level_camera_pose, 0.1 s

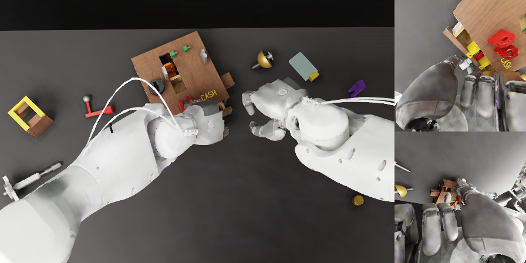R 113 902 241, -21 98 -3, 14 0 -99, 15, tips -46 -80 192, -42 -100 191, -23 -75 100, -5 -78 94, 15 -85 83. L 15 996 232, -10 97 24, 91 -1 42, 18, tips -40 84 193, -39 109 193, -17 77 102, 2 78 96, 21 80 84. Camera 1026, 0 97 23, 100 0 0
R528725310479598497514500401015t500500500i500500500m500500500r500500500l500500500 L504749308490597524591499542018t500500500i500500500m500500500r500500500l500500500

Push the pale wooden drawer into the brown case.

R528725310479598497514500401017 L503749309490597524591499542000
